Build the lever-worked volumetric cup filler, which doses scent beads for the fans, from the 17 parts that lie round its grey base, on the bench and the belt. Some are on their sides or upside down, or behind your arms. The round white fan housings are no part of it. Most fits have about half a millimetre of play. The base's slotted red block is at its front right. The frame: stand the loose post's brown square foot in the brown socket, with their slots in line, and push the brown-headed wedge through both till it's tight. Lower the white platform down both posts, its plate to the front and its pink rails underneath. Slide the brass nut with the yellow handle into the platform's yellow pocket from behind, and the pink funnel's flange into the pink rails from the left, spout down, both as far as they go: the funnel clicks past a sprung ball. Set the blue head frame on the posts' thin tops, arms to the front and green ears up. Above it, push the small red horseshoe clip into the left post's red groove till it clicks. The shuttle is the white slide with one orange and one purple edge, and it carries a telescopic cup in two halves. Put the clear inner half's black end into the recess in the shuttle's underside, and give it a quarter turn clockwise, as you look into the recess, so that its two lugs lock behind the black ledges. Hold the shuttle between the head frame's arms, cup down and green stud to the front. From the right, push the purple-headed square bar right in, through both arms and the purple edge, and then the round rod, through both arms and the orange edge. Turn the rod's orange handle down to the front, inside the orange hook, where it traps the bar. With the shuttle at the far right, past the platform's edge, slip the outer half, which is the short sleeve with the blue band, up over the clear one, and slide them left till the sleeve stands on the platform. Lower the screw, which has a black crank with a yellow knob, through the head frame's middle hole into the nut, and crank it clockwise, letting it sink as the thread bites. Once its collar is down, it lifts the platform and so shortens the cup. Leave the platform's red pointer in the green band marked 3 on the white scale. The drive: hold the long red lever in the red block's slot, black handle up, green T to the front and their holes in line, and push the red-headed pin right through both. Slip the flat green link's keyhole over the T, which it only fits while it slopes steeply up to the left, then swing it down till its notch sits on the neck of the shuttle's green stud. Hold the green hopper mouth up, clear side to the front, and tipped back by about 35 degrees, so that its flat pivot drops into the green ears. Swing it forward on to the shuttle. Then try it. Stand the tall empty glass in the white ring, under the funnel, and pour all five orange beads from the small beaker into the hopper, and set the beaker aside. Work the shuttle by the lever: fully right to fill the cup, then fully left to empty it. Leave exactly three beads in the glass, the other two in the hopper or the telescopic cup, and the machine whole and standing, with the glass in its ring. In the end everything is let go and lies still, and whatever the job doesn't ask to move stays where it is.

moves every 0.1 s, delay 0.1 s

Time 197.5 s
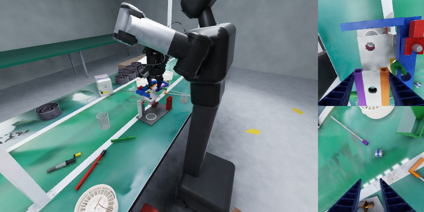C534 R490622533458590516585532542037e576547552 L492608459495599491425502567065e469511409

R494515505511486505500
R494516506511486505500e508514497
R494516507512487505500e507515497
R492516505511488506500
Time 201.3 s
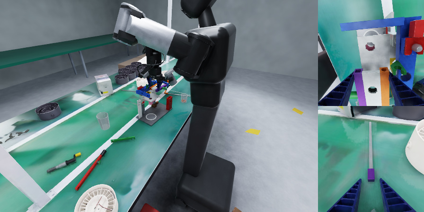C534 R465659545416551519522500597037e577579535 L492608459495599491425502567065e469511409

R496502502
R496501502
R498501501501500500463
R499500501501500500463
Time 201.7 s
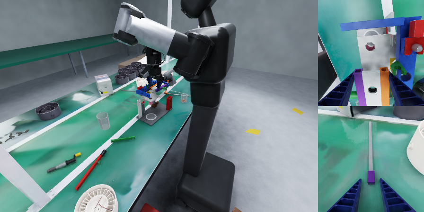C534 R464659546416551519522500597030e575580534 L492608459495599491425502567065e469511409

R500500501500500500478
R500500501500500500487
R500500501500501500487
R500500501500501500487
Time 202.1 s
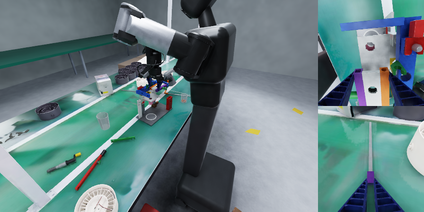C534 R464659546416551520523499597014e575580534 L492608459495599491425502567065e469511409

hold
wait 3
R504490500502499501490
R509479499504497502490
R515477500507496502490
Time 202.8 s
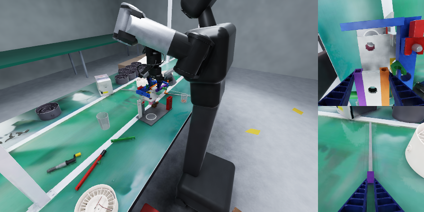C534 R465655546415549520522497598014e579579535 L492608459495599491425502567065e469511409

R519479498508495503490
R525481497510493504490
R530482499513492504490
R533484499513492504490
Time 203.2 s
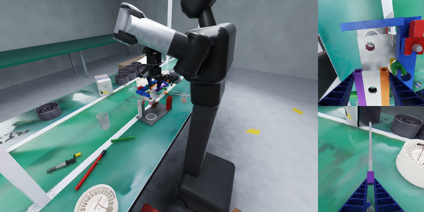C534 R473647545412542519514484598014e589577538 L492608459495599491425502567065e469511409

R533485499513493505490
R522491500508496503490e530504490
R523492499508495503490
R527485499512493505490
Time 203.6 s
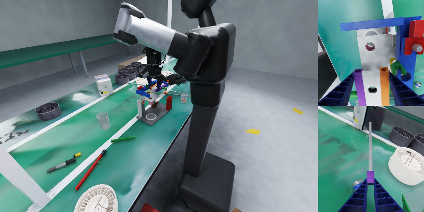C534 R484642545407534517505468595014e604577535 L492608459495599491425502567065e469511409

R525494501508496502490
R523492500509495503490
R528486499513493505490
R525493500510495502490
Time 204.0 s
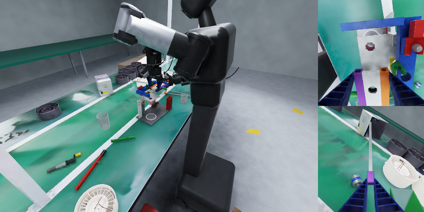C534 R496636545404524513500452588014e615575531 L492608459495599491425502567065e469511409

R523493497510494502490
R528486497513492505490
R524494499509494502490
R523495498509494502490
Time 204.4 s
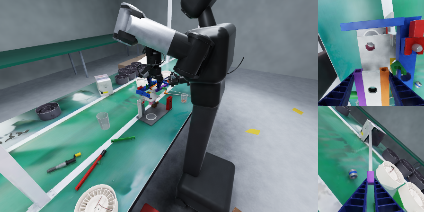C534 R505632544402519508495440580014e620568535 L492608459495599491425502567065e469511409

R529487498513492504490
R524494500509495502490
R523494499509495502490
R529488498513493504490
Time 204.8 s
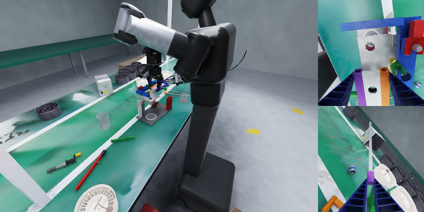C534 R514627543401513502492429570014e623562537 L492608459495599491425502567065e469511409

R524495501509495502490
R523494500509495502490
R529488499513492504490
R524494500509495502490
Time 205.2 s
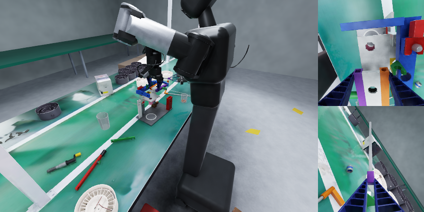C534 R524622542400507494491418557014e625558538 L492608459495599491425502567065e469511409

R524493500509495502490
R530488498513492504490
R523494501510495502490
R523493500509495502490
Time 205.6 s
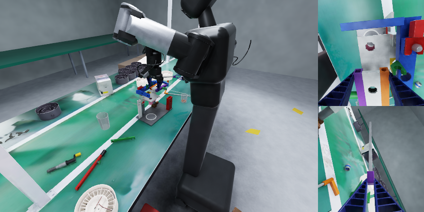C534 R535618542401504486491410542014e627553538 L492608459495599491425502567065e469511409

R529488498513492504490
R523494501510495502490
R523493500509495503490
R529488498512493504490
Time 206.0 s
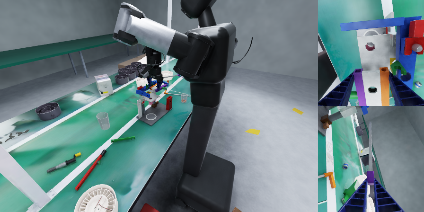C534 R544614541402501478493404528014e628551538 L492608459495599491425502567065e469511409

R522494501510495502490
R518494499508496502490
R518492497509495503490
R518493498508495502490
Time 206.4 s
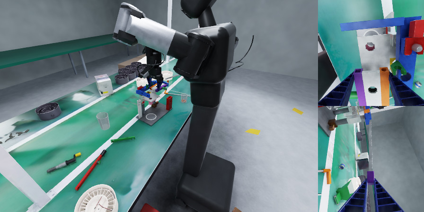C534 R553610540405499470496401513014e629550538 L492608459495599491425502567065e469511409

R510496500504498501490
R508497498504498500490
R508496496505497501490
R507495496505497502490
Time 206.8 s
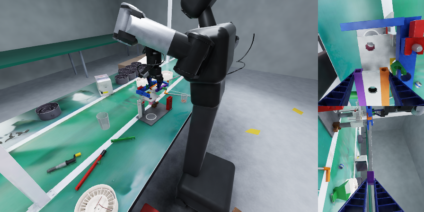C534 R558608539406500466498400506014e629548538 L492608459495599491425502567065e469511409

R506497497504498501490
R503498496
R501498495502499500490
R500498494
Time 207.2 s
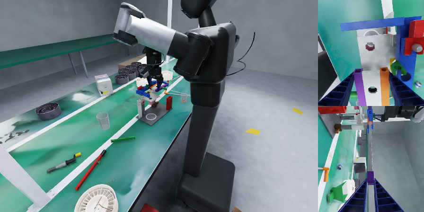C534 R559607537407500464499400501014e630547538 L492608459495599491425502567065e469511409

R500498494502498501490
R500498495
R500499498
hold
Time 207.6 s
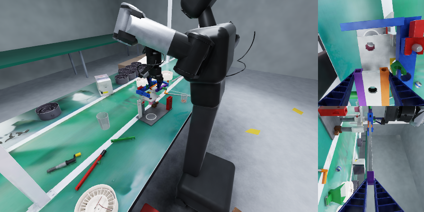C534 R559607535407500462500400499014e630546538 L492608459495599491425502567065e469511409

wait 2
R499500498
R497500496
R497499495
R498499497
